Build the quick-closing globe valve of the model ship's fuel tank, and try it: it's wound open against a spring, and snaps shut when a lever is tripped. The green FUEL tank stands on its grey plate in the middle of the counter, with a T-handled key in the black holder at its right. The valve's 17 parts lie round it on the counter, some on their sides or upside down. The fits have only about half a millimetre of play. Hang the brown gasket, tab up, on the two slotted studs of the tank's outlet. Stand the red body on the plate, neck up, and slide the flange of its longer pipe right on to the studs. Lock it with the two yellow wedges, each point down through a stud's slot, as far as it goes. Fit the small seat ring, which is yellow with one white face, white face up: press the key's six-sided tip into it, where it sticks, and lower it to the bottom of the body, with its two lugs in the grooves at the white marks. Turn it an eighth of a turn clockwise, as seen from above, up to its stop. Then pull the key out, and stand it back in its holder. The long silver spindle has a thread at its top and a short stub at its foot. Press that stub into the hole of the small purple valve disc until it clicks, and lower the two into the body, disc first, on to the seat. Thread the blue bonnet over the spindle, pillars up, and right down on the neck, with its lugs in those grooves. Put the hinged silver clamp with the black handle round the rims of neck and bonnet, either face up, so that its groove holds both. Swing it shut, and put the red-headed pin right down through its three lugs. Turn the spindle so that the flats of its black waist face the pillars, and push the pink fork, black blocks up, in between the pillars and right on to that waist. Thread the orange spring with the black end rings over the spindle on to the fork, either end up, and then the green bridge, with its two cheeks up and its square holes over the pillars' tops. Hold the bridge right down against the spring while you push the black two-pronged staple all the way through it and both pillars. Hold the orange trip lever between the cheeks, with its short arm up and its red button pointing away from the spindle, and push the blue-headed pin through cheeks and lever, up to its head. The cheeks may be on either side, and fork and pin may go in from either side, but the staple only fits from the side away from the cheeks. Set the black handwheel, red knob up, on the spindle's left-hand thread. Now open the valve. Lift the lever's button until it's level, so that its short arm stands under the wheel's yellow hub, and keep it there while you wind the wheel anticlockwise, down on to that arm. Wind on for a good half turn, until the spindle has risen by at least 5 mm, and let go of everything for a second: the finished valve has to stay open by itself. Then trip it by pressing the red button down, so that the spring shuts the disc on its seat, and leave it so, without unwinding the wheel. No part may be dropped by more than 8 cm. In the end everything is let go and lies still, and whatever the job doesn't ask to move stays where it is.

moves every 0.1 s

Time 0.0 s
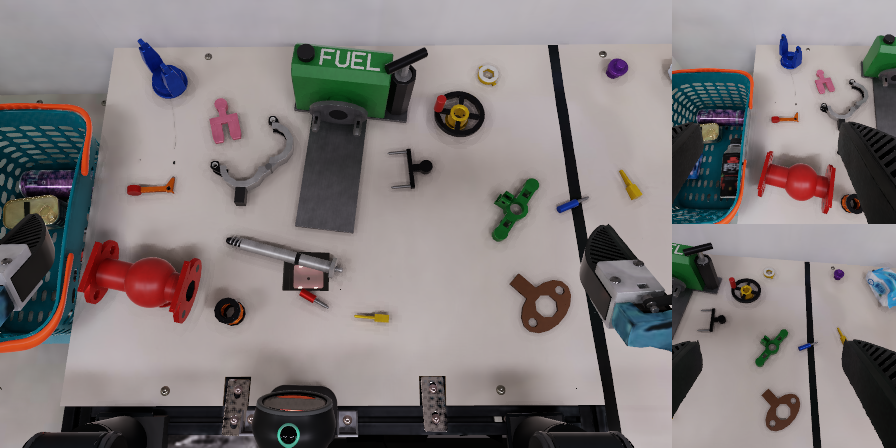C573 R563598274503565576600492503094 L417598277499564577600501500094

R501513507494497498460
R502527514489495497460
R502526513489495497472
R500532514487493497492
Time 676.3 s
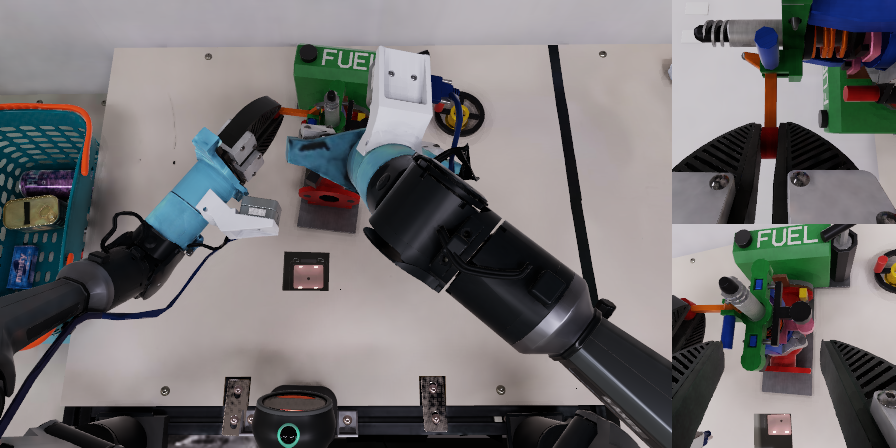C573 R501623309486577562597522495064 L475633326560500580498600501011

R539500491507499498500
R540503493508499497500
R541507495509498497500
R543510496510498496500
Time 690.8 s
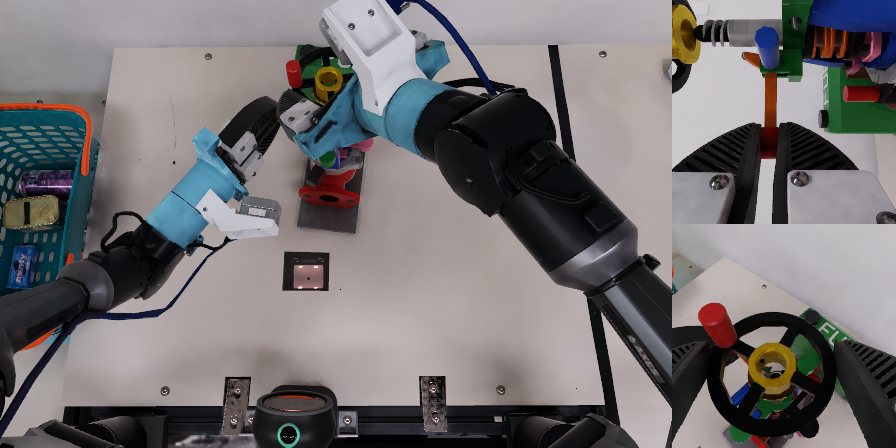C573 R491613323452560564579499561082 L475633326560500580498600501011

hold
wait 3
R499501499
R499502499
R499504499
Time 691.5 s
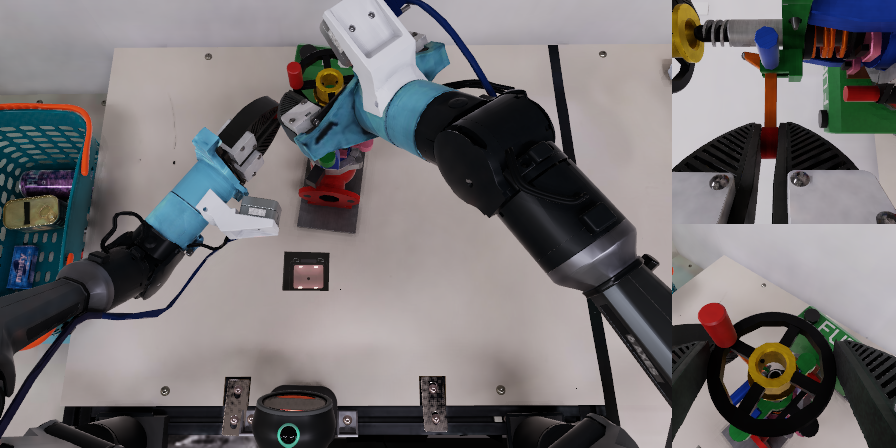C573 R491614323452560564579499561082 L475633326560500580498600501011

R499504499
R499503499
R499503499
R499502499
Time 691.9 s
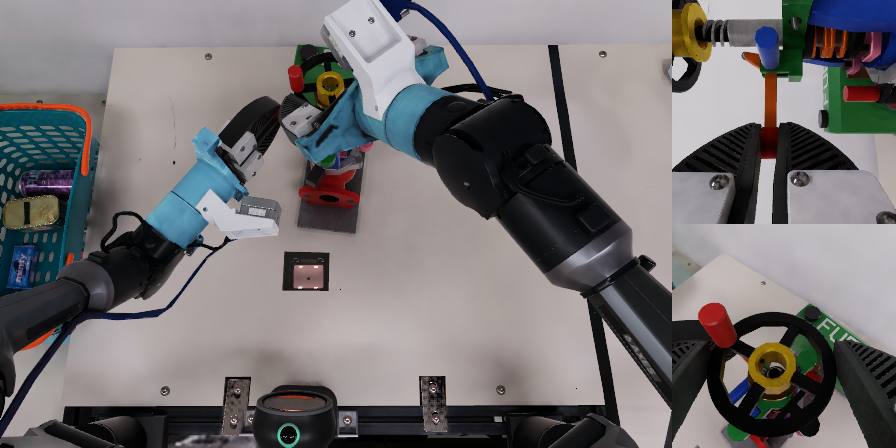C573 R491616323452561564579499561082 L475633326560500580498600501011

R499502499
R499502499
R498502499
R499503499
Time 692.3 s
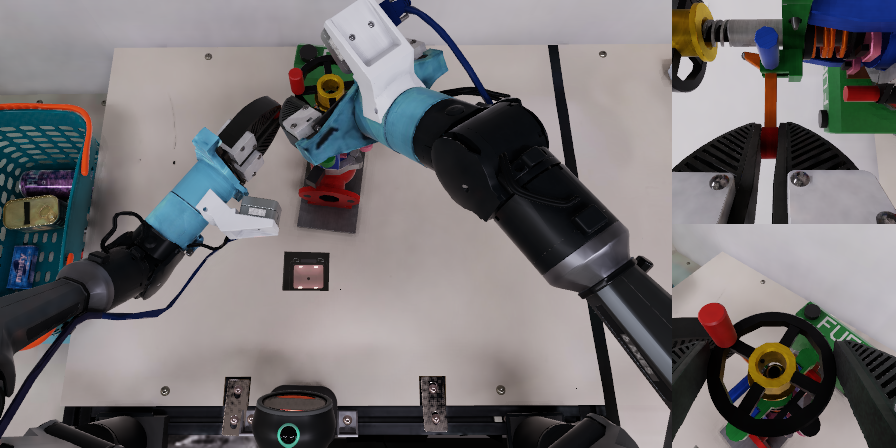C573 R491617323452560564579499561082 L475633326560500580498600501011

R499503499
R499504499
R499505499
R499505499
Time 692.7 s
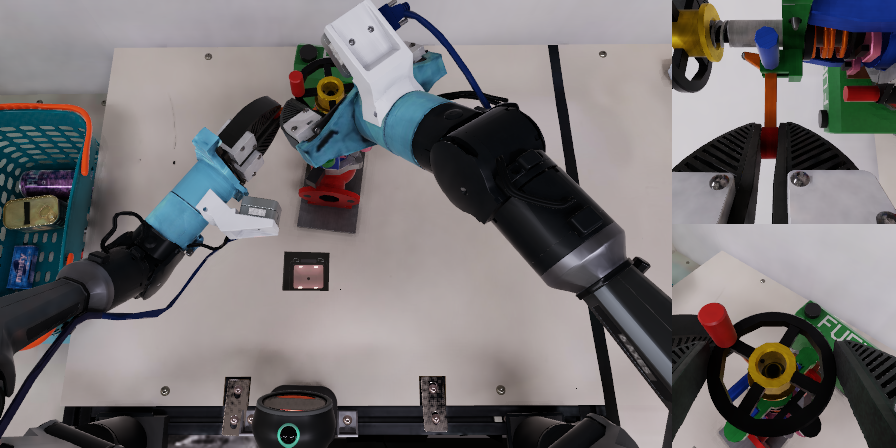C573 R491618323452560564579498561082 L475633326560500580498600501011

R499505499
R499506499
R499506499
R499504499
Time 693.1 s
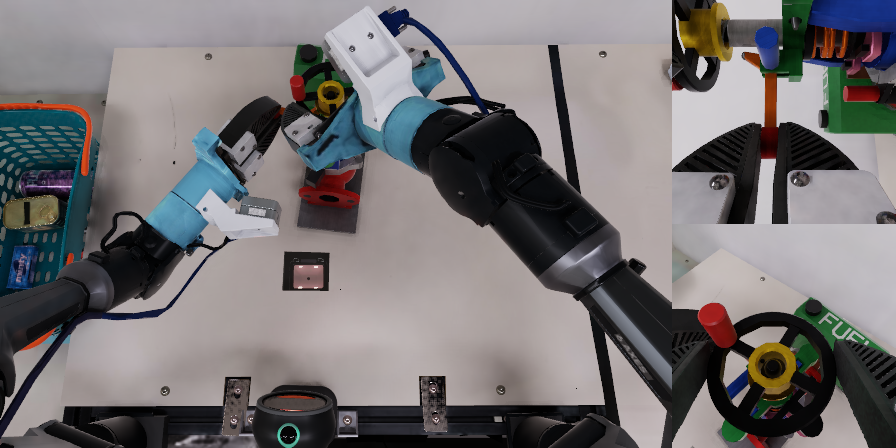C573 R491620323452560564579498561082 L475633326560500580498600501011

R499502499
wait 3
R499501500
R499502500
R500503500
R500504500
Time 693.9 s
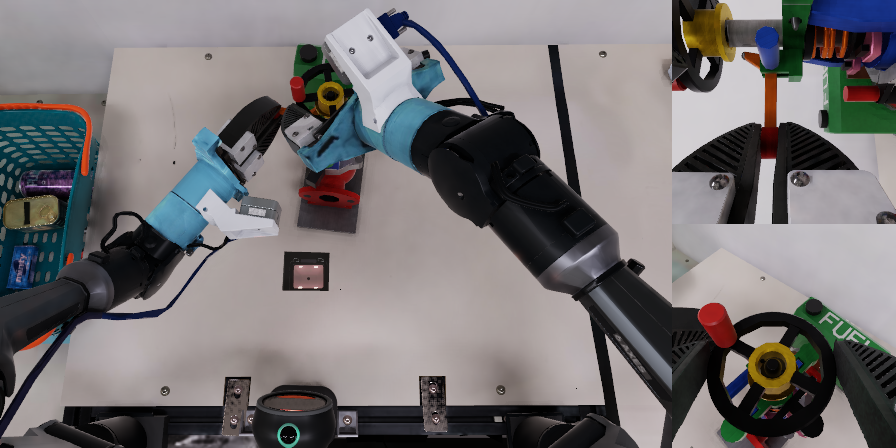C573 R491621323452560564579498561082 L475633326560500580498600501011

R500503500
hold
hold
hold
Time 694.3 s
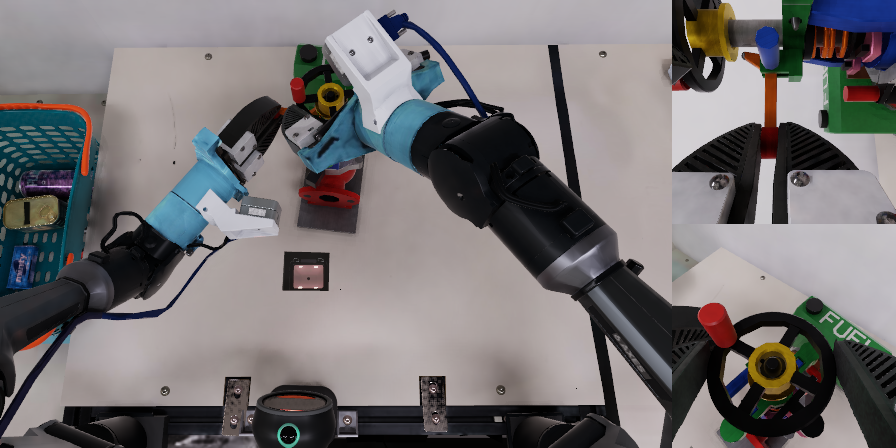C573 R491621323452560564579498561082 L475633326560500580498600501011

R500501500499500500514
R500501500499500500514
R500501500499500500511
hold
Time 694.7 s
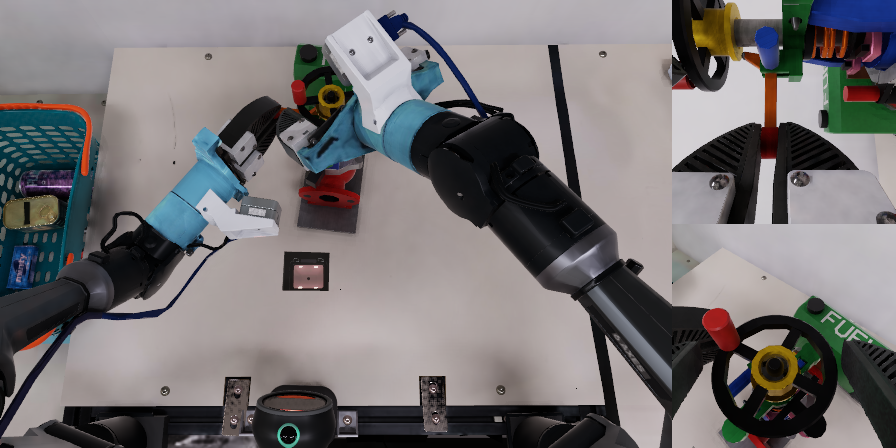C573 R491621323451560563579499561093 L475633326560500580498600501011

hold
hold
hold
hold
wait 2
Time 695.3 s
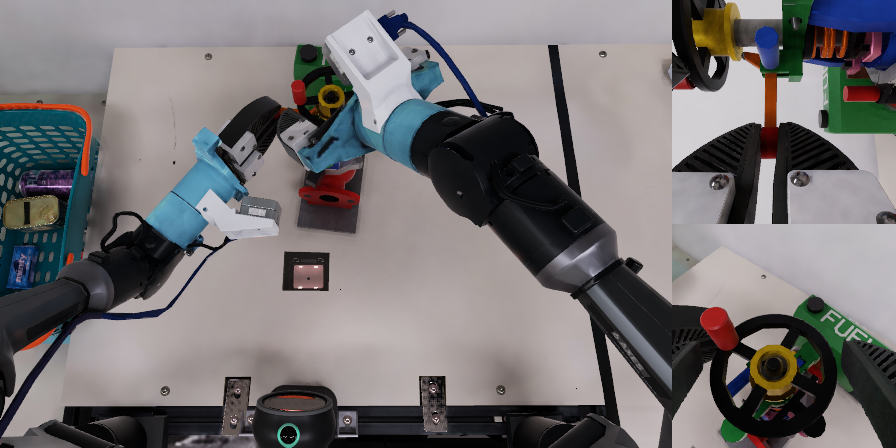C573 R491621323452561563579499561093 L475633326560500580498600501011

hold
hold
R503495496
R506490492
R509485488
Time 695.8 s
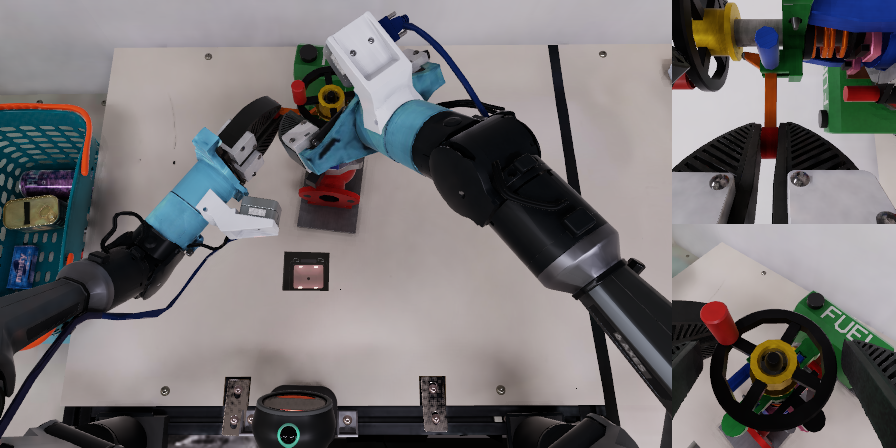C573 R492621322452562562579499561093 L475633326560500580498600501011

R510480486
R511477485
R511476483501499501500
R509483488
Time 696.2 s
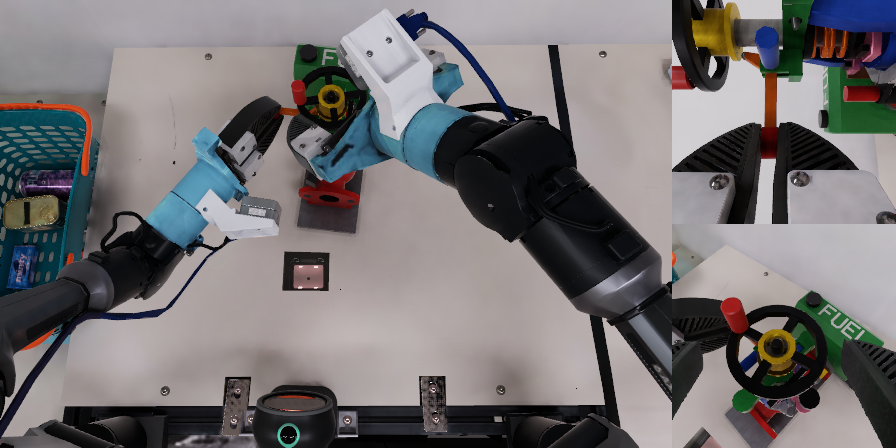C573 R495615318452562562579499562093 L475633326560500580498600501011

R506488493
R502492497
R501494497
R501494498
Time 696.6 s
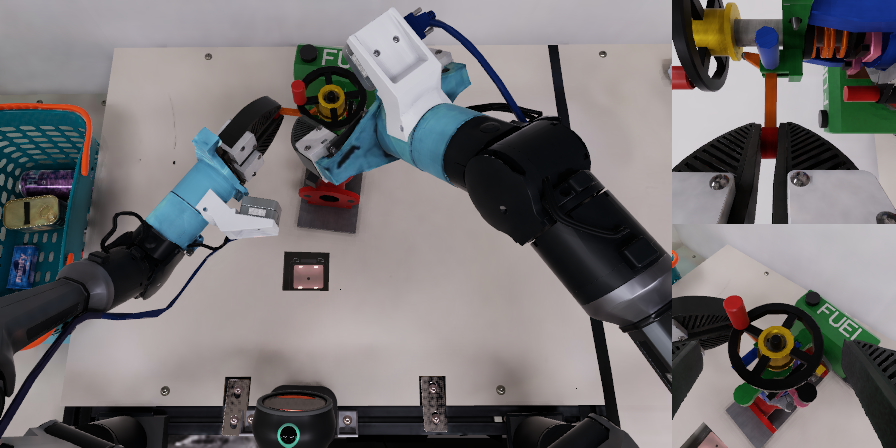C573 R495614317451562562578499562093 L475633326560500580498600501011

R501494498
R500495498
R500497499
hold
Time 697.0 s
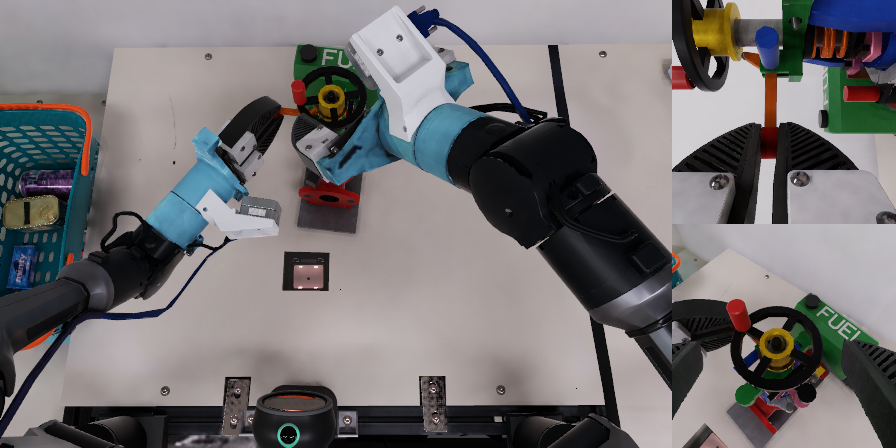C573 R496613317451561563578499562093 L475633326560500580498600501011

hold
R498489490503495501460
R495479482505491502460
R492484486504490502460
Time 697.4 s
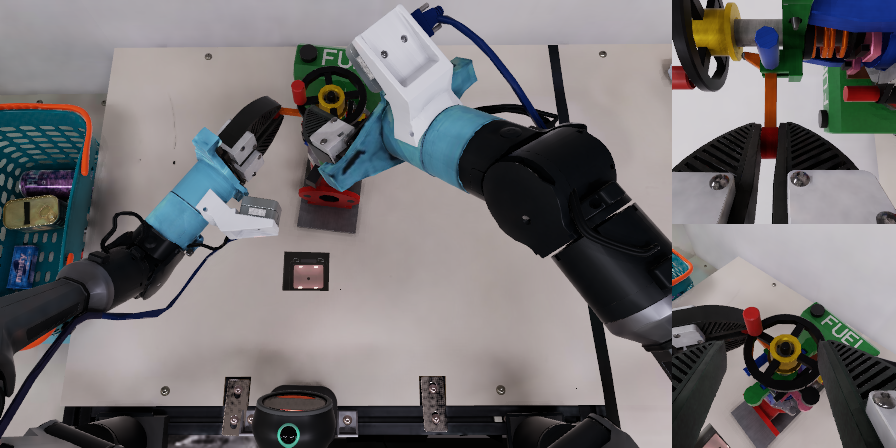C573 R495608314446557562575498566055 L475633326560500580498600501011

R490498495501492500475
R490508502499494499487
R491511505498496499500
R491511507498496499500
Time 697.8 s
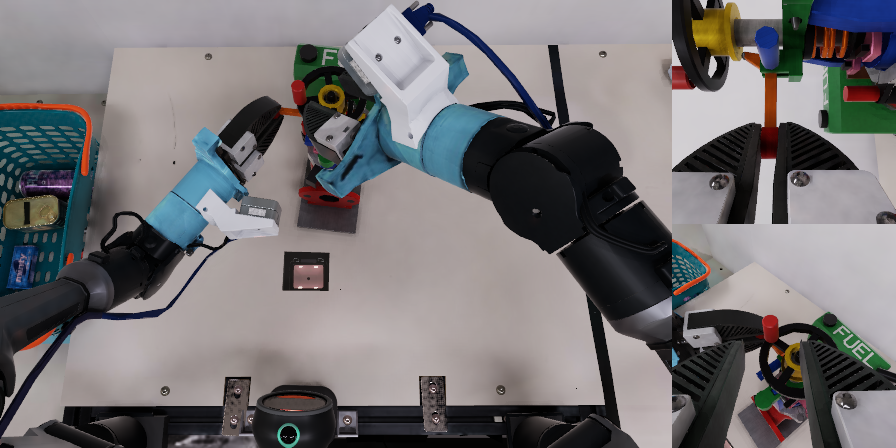C573 R492607313442556559570498571036 L475633326560500580498600501011

R491511507498497499500
R491510507498497498500
R492510506498497498500
R494509504498498499500
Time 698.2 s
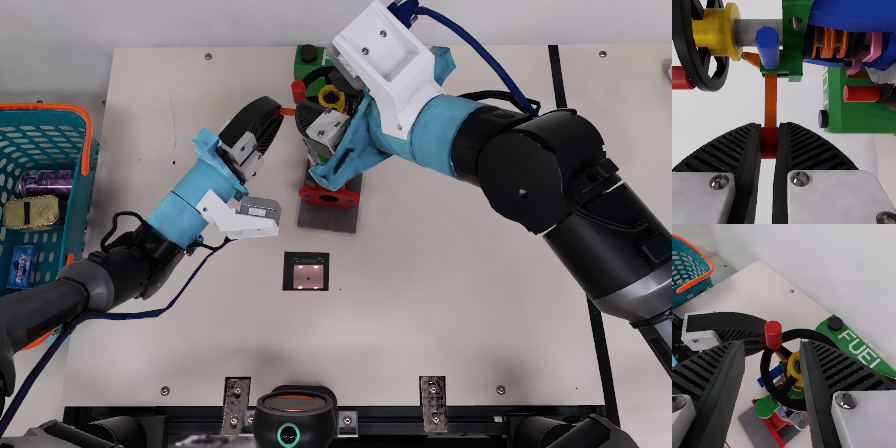C573 R490609315440557557568498573036 L475633326560500580498600501011

R496507503
R498506503
R499506503
R499507502
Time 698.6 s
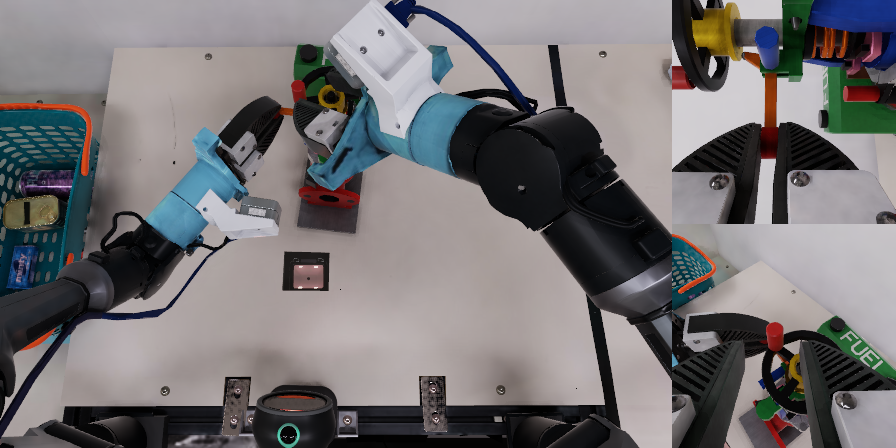C573 R489609315440557556568499574036 L475633326560500580498600501011

R499507502
R499506502
R499504501
hold
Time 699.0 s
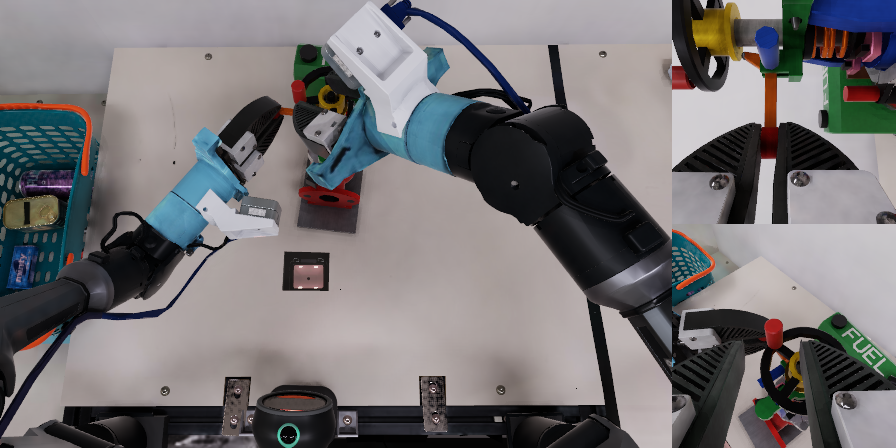C573 R489611315440558555567499574036 L475633326560500580498600501011

hold
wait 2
R494504505
R489508508501499500500
R487511510
